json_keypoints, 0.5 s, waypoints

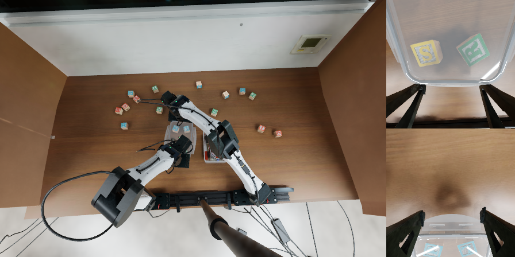R 423 80 31, 22 -3 -98, -14 -99 0, 90. L 183 111 32, 9 -1 -100, -12 -99 0, 90. Camera 15 41 918, 36 -2 -93, -5 -100 0
{"right": {"points": [396.9, 83.8, 148.0, 430.8, 134.7, 31.1, 415.5, 26.2, 30.7]}, "left": {"points": [172.5, 112.0, 151.5, 176.4, 56.3, 31.9, 190.1, 165.2, 32.1]}}

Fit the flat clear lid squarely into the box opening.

{"right": {"points": [372.5, 64.5, 216.1, 404.3, 110.7, 99.2, 392.2, 13.5, 98.6]}, "left": {"points": [149.6, 89.1, 225.2, 157.1, 37.6, 106.6, 167.6, 134.7, 105.3]}}
